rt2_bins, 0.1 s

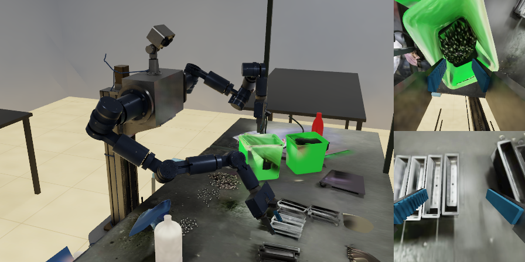R 724 -222 48, 56 -4 -82, -7 -100 0, 92. L 519 271 262, 1 0 -100, 12 -99 1, 41. Base. Camera 935 -1523 911, -37 86 -34, 92 39 0

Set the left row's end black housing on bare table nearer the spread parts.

0 128 128 128 128 128 128 18 128 128 128 128 128 128 144 128 128 128
